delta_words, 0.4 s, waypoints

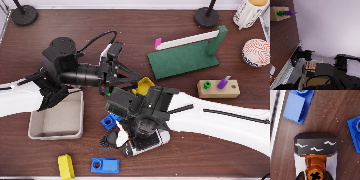R 5 634 144, -17 98 -6, -35 -1 94, 31. L 0 492 260, 99 9 -8, 9 -100 -3, 40. Camera 723, 0 90 43, 100 0 0

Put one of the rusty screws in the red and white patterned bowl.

R left 1 up 1 tipaway 0 close 1 L right 0 open 1
